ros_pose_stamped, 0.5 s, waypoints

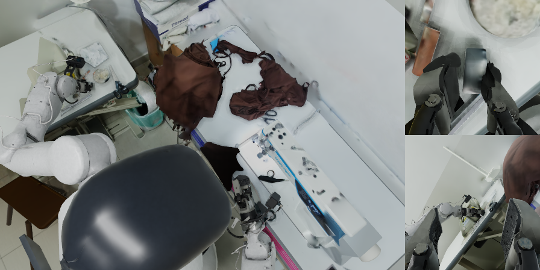R 343 12 172, 30 91 30, 55 9 -83, 61. L 77 750 22, 36 34 -87, 70 -71 1, 18. Camera 128 -78 1167, 20 28 -94, 82 -58 0
right_pose: {position: {x: 0.3433, y: 0.0124, z: 0.1724}, orientation: {x: -0.590, y: -0.058, z: -0.325, w: 0.737}}
right_gripper: {position: 0.0611}
left_pose: {position: {x: 0.0771, y: 0.7503, z: 0.0220}, orientation: {x: -0.895, y: -0.367, z: -0.237, w: 0.093}}
left_gripper: {position: 0.0185}

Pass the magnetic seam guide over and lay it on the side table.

right_pose: {position: {x: 0.3434, y: 0.0125, z: 0.1725}, orientation: {x: -0.590, y: -0.057, z: -0.325, w: 0.737}}
right_gripper: {position: 0.0600}
left_pose: {position: {x: 0.0744, y: 0.7512, z: 0.0209}, orientation: {x: -0.896, y: -0.366, z: -0.232, w: 0.095}}
left_gripper: {position: 0.0323}
